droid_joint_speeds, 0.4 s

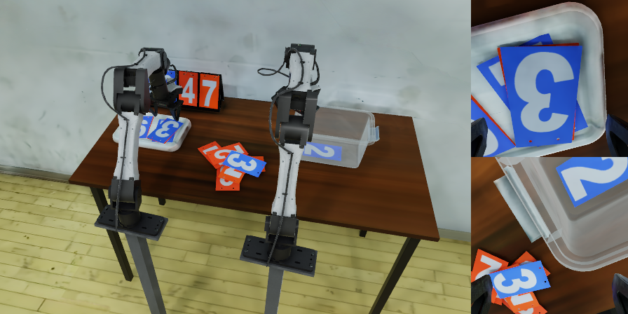R joints 5 117 120 -85 0 33, 413 -191 191, 15 2 -99, -45 -89 -9, 96. L joints 10 134 123 -80 5 21, 446 292 81, -1 -8 -100, -19 -98 8, 96. Camera -619 -273 943, 71 19 -68, 26 -97 0

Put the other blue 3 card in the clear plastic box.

[0.19, -0.07, -0.14, 0.01, 0.00, -0.51, 0.01, 0.00, -0.01, -0.05, 0.04, 0.00, 0.00, 0.01]
